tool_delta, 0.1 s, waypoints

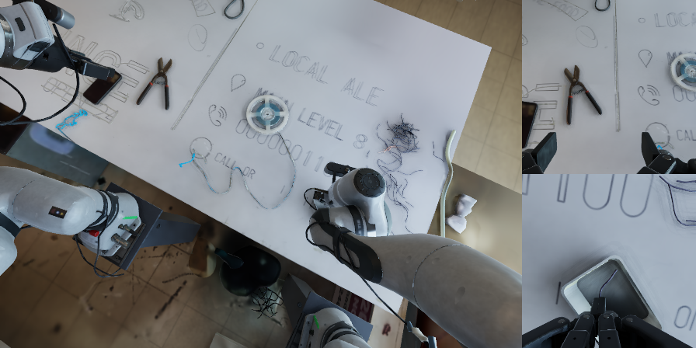R 234 883 108, -1 100 0, 97 1 -26, 3. L -406 542 410, 22 88 42, 88 1 -48, 89. Camera 943, 0 97 23, 100 0 0

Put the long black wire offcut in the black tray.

R502496498499500502497
